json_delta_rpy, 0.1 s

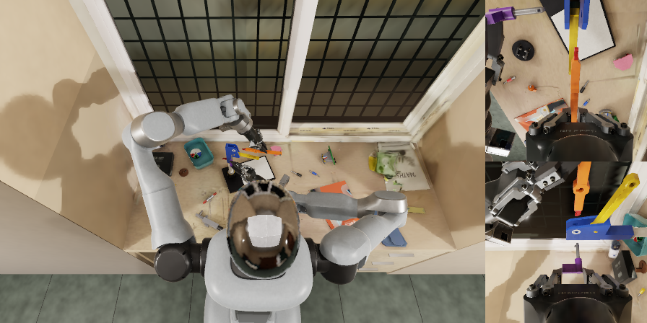R 434 91 288, 61 79 -1, -2 0 -100, 33. L 504 -56 282, -7 -51 -86, 99 -13 0, 12. Camera -151 26 1309, 50 2 -86, 0 -100 -2

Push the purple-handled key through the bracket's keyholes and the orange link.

{"right": {"position": {"x": -0.2, "y": 0.0, "z": -0.4}, "grip": 0.00}, "left": {"position": {"x": 0.1, "y": 2.1, "z": 0.3}, "grip": 0.00}}
